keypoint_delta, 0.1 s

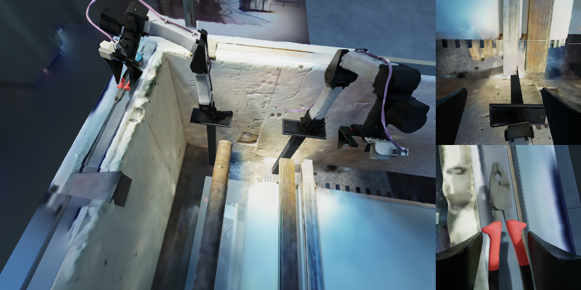R -349 580 584, -32 55 -77, -95 -15 29, 52. L 469 621 328, -5 89 -45, -99 1 13, 87. Camera 1549, 1 88 48, 100 -1 0

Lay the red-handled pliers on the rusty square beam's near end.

R498502501461494511540506486
